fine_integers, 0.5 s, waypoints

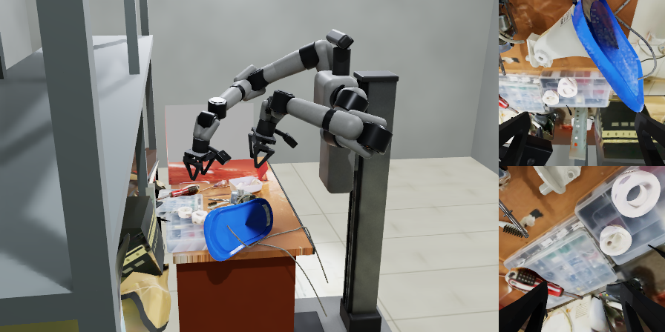R 483 82 180, 12 -7 -99, 56 83 1, 60. L 300 199 268, 30 0 -95, -5 100 -1, 89. Camera 465 1805 836, -8 -94 -34, -100 9 0
48301,8215,18018,8732,28777,-487,6030,29961,19921,26835,-704,28347,-74,8876

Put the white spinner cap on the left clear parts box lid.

48357,7993,17920,8771,28760,-532,6074,29962,19922,26835,-704,28347,-73,8876
